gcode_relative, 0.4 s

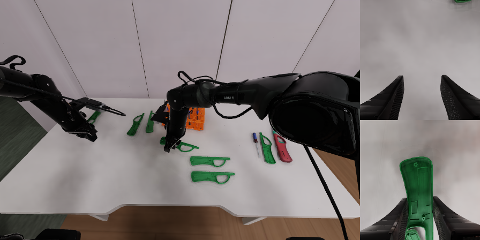R 326 28 53, 3 10 -99, 95 -33 -1, 31. L 321 347 91, 11 -5 -99, -38 -93 1, 44. Camera 22 2 479, 71 1 -70, 2 -100 1

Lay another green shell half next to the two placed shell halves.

T1 G91 G1 X6.3 Y-86.7 Z-2.1 A0.3 B0.1 C12.9 S20.2
T2 G91 G1 X0.0 Y0.0 Z0.0 A0.0 B0.0 C0.0 S44.9
